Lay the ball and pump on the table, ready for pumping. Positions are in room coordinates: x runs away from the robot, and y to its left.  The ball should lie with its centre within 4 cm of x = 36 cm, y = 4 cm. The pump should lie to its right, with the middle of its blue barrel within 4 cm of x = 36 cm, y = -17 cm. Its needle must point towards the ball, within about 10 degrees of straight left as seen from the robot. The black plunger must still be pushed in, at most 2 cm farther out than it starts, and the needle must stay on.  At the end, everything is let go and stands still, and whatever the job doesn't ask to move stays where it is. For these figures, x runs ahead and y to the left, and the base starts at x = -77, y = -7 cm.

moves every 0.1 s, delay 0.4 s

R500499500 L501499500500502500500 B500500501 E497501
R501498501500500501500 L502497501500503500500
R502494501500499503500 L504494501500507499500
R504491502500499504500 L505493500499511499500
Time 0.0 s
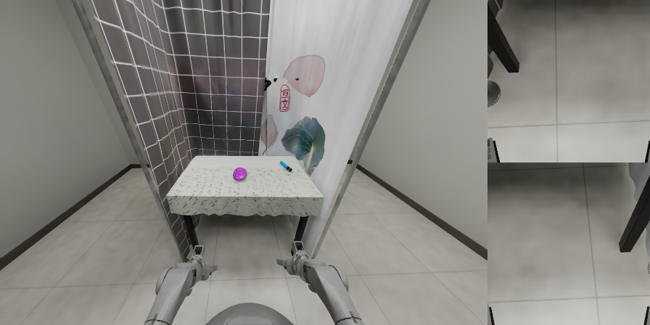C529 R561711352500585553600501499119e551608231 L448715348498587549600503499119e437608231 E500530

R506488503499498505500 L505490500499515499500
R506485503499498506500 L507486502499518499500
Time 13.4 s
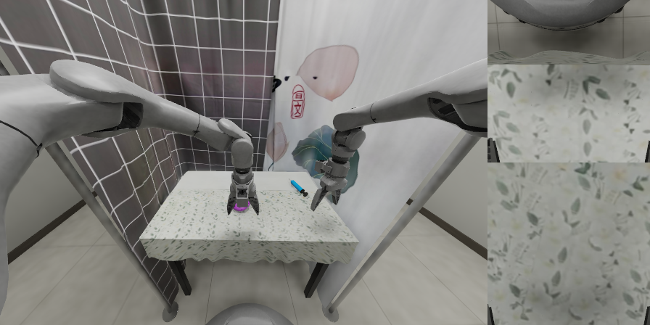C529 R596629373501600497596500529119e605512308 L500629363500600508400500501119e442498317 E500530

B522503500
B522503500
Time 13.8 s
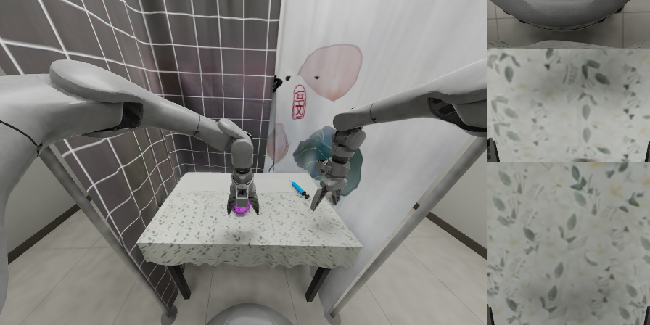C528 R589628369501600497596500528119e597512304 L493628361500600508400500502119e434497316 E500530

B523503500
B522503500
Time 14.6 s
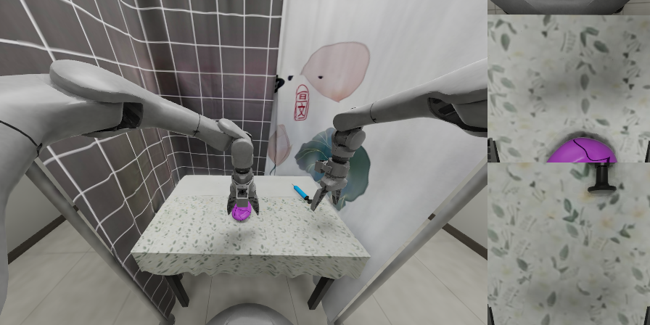C529 R596628373501600497596500530119e605512308 L499628363500600508400500501119e441497316 E500530

B522503500
B522503500
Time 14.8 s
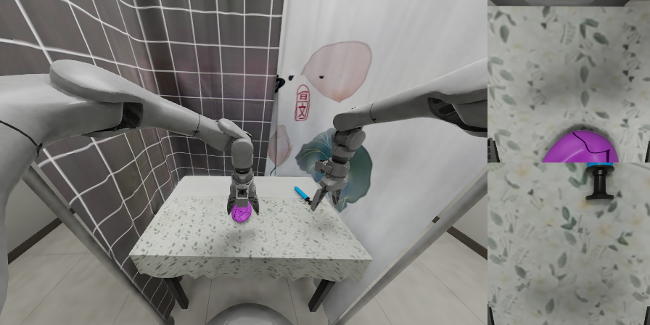C530 R594627373501600497596500529119e603511308 L498627363500600508400500501119e440496317 E500530

B522503500
B522503500
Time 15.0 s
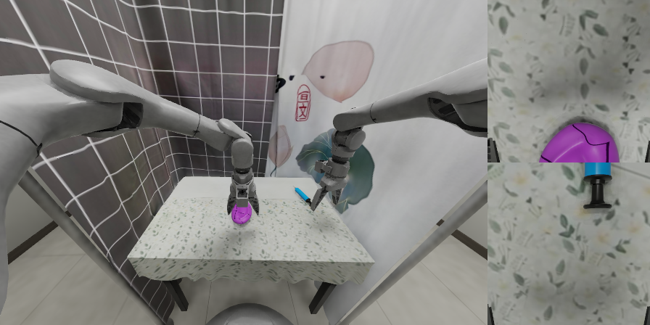C529 R593627372501600497596500529119e602510307 L497627363500600508400500502119e439496317 E500530

B522503500
B522503500
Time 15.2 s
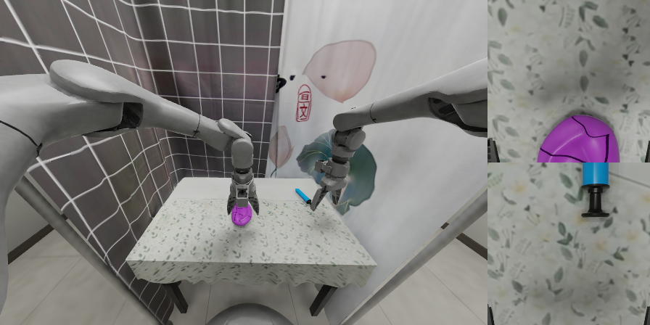C529 R594632374501600497596500529119e602515309 L498632365500600508400500501119e439501319 E500530

B523503500
B523503500
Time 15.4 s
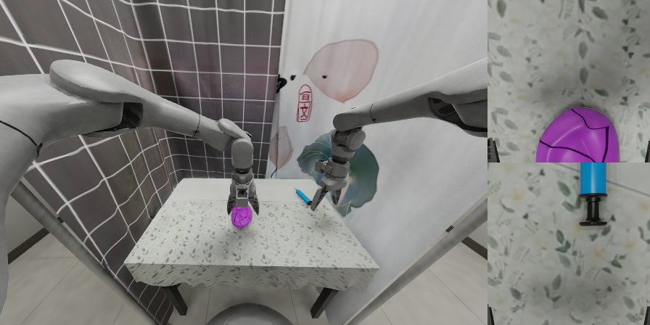C529 R598627369501600497596500529119e606510305 L501627360500600508400500502119e443496315 E500530

B523503500
B522503500
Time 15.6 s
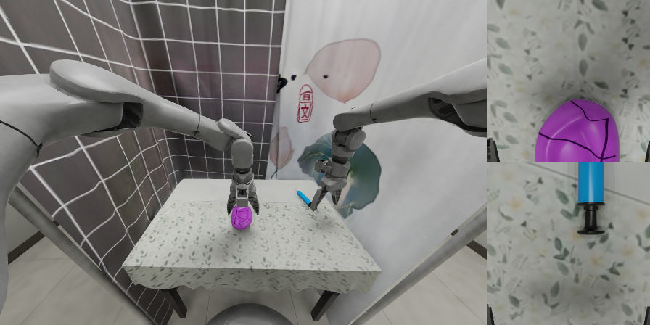C529 R596629370501600497596500529119e604512306 L499628361500600508400500502119e441498316 E500530

B522503500
B522503500
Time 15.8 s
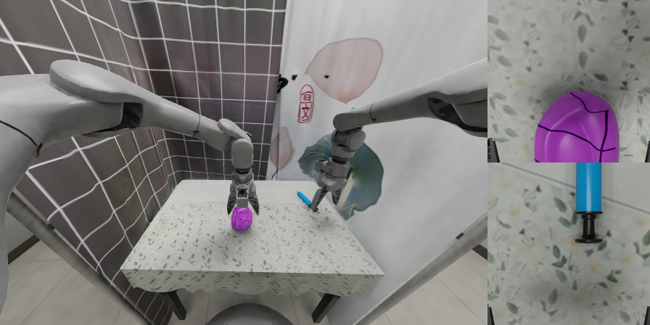C529 R599629370501600497596500529119e608512305 L503628360500600508400500501119e445498314 E500530

B522503500
B522503500
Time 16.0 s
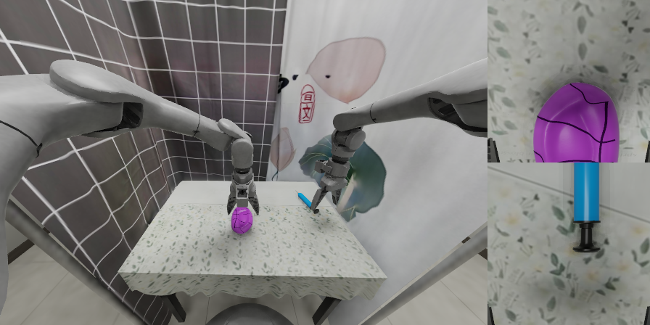C529 R599632370501600497596500529119e608515305 L503632360500600508400500501119e445501314 E500530

B522503500
B522503500
